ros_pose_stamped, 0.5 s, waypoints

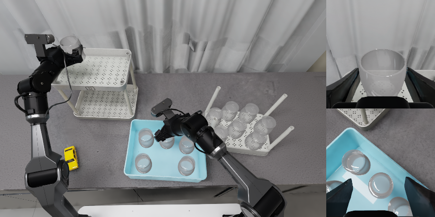R 335 -27 161, 42 31 -85, 61 -79 1, 81. L 573 323 359, 96 -15 -24, -14 -99 8, 70. Camera 1 -8 852, 52 -1 -85, -2 -100 0
right_pose: {position: {x: 0.3346, y: -0.0272, z: 0.1612}, orientation: {x: -0.911, y: -0.310, z: -0.258, w: 0.083}}
right_gripper: {position: 0.0812}
left_pose: {position: {x: 0.5727, y: 0.3234, z: 0.3594}, orientation: {x: 0.786, y: -0.031, z: 0.614, w: 0.072}}
left_gripper: {position: 0.0699}

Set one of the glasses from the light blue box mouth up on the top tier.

right_pose: {position: {x: 0.3274, y: -0.0350, z: 0.1378}, orientation: {x: -0.921, y: -0.325, z: -0.205, w: 0.067}}
right_gripper: {position: 0.0818}
left_pose: {position: {x: 0.5605, y: 0.3265, z: 0.3895}, orientation: {x: 0.766, y: -0.052, z: 0.639, w: 0.039}}
left_gripper: {position: 0.0596}
